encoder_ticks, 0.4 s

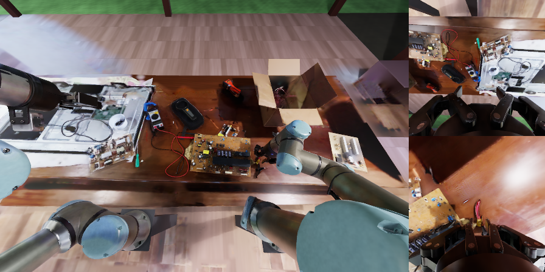R joints 66 -96 145 -134 -84 -171, 330 -299 35, -3 12 -99, -53 -84 -8, 35. L joints 73 -127 113 -104 -82 -16, 372 392 425, 47 0 -88, -2 100 -1, 88. Camera 75 2 775, 48 1 -88, 1 -100 -1
2800,952,3694,522,1091,98,35,2874,605,3329,869,1114,1869,88

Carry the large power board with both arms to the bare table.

2715,856,3608,751,1220,5,27,2874,605,3329,869,1114,1869,88
